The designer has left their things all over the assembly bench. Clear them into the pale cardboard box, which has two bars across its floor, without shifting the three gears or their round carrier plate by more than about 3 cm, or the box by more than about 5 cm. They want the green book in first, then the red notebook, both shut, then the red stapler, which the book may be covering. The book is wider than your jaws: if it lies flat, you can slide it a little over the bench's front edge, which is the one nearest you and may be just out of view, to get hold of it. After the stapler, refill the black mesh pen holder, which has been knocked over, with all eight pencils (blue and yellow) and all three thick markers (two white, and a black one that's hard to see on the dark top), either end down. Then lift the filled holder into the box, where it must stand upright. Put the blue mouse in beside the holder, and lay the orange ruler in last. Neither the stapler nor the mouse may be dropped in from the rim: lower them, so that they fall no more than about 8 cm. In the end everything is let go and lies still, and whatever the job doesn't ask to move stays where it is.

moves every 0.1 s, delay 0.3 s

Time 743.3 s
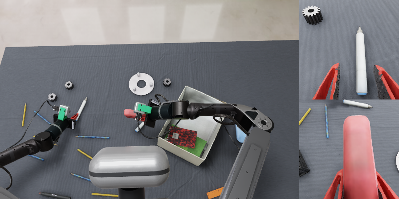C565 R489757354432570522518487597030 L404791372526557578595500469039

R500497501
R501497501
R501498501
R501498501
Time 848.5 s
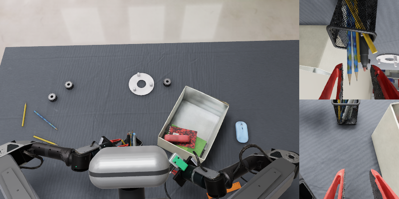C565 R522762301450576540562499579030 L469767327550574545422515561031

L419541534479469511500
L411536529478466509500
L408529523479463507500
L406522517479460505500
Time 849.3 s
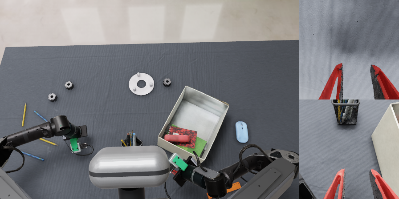C565 R522762301450576540562499579030 L412795343507599510403509477031

L435493499490463496500
L443491499492466495500
L451490499494471495500
L460490500496476495500
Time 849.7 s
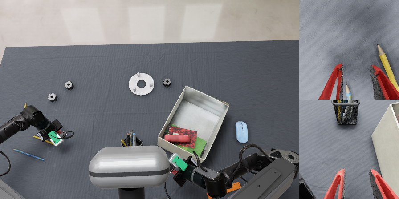C565 R522762301450576540562499579030 L384796342512599492429503429031

L471492500498482496500
L482494501499489498500
L491497501500495500500
L497499502
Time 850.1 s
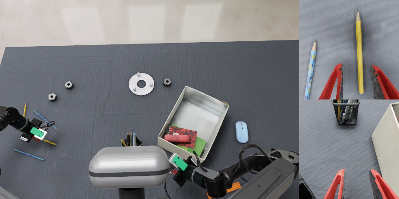C565 R522762301450576540562499579030 L368793341523597490460500409031

L499499501
hold
hold
hold
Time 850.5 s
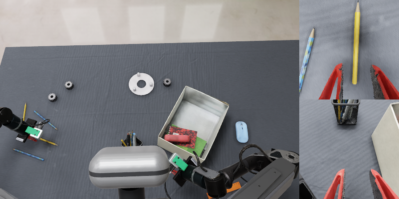C565 R522762301450576540562499579030 L365792341525596491466500406031

L499506501
L499512501
L500516500
L502519499499502500500
L504515500
L503515501
L502516502
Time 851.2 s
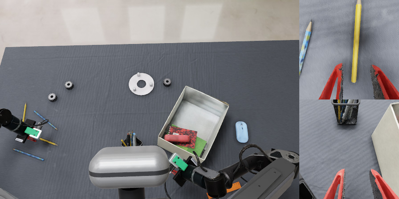C565 R522762301450576540562499579030 L363795341524597492467501405031

L501516501
L503513500
L504510500
L504506501500501499469
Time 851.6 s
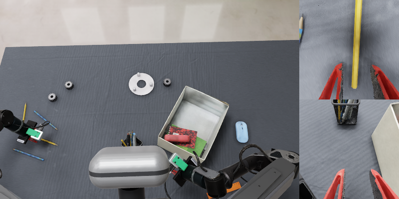C565 R522762301450576540562499579030 L362800341524597492466500406031

L504504501500501499469
L503502501500501500482
L503502500500501500494
L504502500500501500494
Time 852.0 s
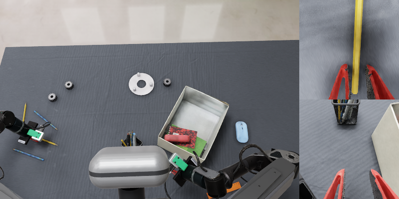C565 R522762301450576540562499579030 L362802341524597492466501406012

L503502500500501500494
L504478501
L503454500
L512451501503506502494
L516461500506511505494
L526472496505515506494
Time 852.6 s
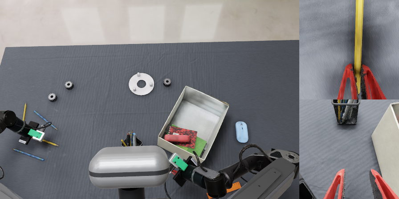C565 R522762301450576540562499579030 L364799341524596490465499407006

L529475496505515506494
L529474497505515505494
L528474496505515506494
L528474496505515506494
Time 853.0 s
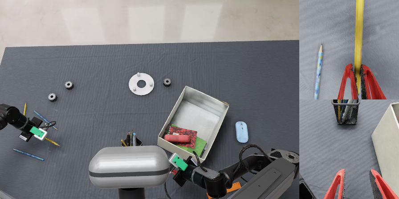C565 R522762301450576540562499579030 L373786340517598492451501413006

L529475496505516506494
L518484499503510503494
L508492501502504501494
L502498501
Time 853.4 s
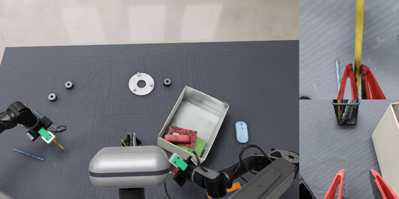C565 R522762301450576540562499579030 L384777338507600495434501425006

L501499500
L500499500
L503498502501502501494
L511495506506506502494
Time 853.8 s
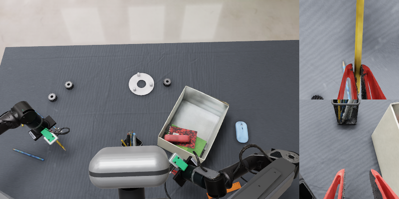C565 R522762301450576540562499579030 L387774338505600497430501429006

L524491512513512503494
L540484515520518502494
L555476515524523501494
L567468511528527499494
